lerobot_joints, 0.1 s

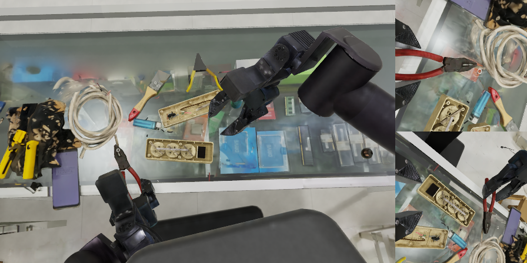R joints -31 -42 46 -109 6 19 83, 338 -65 125, -25 52 -82, 90 43 0, 43. L joints 39 20 -18 -140 49 40 62, 223 165 31, 49 14 -86, 28 -96 0, 49. Camera 155 13 867, 22 -3 -97, -14 -99 0
{"right_j1.pos": -31.3, "right_j2.pos": -42.0, "right_j3.pos": 45.5, "right_j4.pos": -109.0, "right_j5.pos": 6.2, "right_j6.pos": 19.5, "right_j7.pos": 83.0, "right_grip.pos": 42, "left_j1.pos": 39.0, "left_j2.pos": 19.5, "left_j3.pos": -17.8, "left_j4.pos": -140.2, "left_j5.pos": 49.5, "left_j6.pos": 40.3, "left_j7.pos": 62.5, "left_grip.pos": 48}

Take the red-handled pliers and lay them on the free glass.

{"right_j1.pos": -31.3, "right_j2.pos": -42.0, "right_j3.pos": 45.5, "right_j4.pos": -109.0, "right_j5.pos": 6.2, "right_j6.pos": 19.5, "right_j7.pos": 83.0, "right_grip.pos": 52, "left_j1.pos": 38.8, "left_j2.pos": 19.9, "left_j3.pos": -16.0, "left_j4.pos": -146.4, "left_j5.pos": 54.7, "left_j6.pos": 46.5, "left_j7.pos": 67.0, "left_grip.pos": 32}
